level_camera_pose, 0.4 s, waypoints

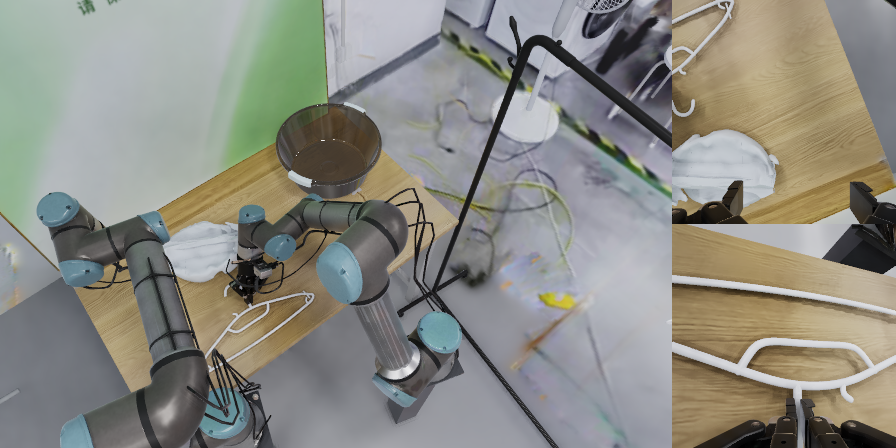R -274 1434 631, -12 88 -45, -76 -38 -53, 7. L -578 1142 625, -2 98 18, -98 2 -22, 87. Camera 1467, 0 84 54, 100 0 0
R432859408488588455424462447007 L355785406498598518402502478087

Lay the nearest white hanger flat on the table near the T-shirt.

R432861407487588454424462447000 L356785406498598518402502478087
